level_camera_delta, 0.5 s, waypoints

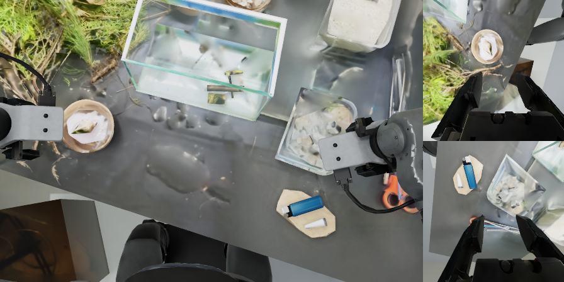R 269 694 89, -5 100 0, -21 -1 98, 54. L -245 691 113, 23 97 4, 1 4 -100, 55. Camera 850, 5 99 15, 100 -5 0

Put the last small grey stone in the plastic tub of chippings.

done
